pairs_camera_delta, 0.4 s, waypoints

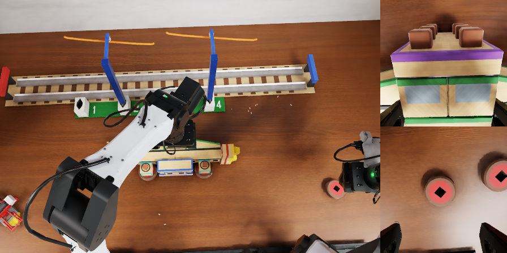R 410 135 779, 0 26 97, 100 5 -2, 68. L -44 41 854, -1 30 95, 100 -3 2, 70. Camera 899, 0 -37 -93

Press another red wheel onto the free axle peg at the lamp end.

R: position x=-2 y=+14 z=+34 rotation rx=-6.5 ry=-5.9 rz=-16.5 grip=+1 | L: position x=-6 y=-19 z=-50 rotation rx=-0.2 ry=-0.4 rz=-1.2 grip=-1
